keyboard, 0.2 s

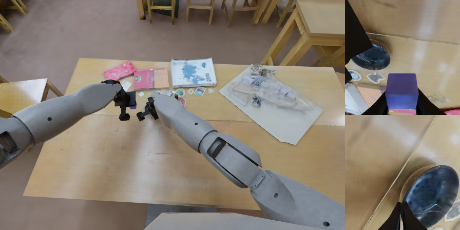R -103 860 453, -14 96 24, -49 -27 83, 3. L -215 768 456, 17 95 25, -99 17 0, 30. Base. Head 0 63. Camera 902, -1 89 45, 100 1 0

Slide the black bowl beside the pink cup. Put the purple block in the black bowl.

R> x3 L> r1 w1 x19
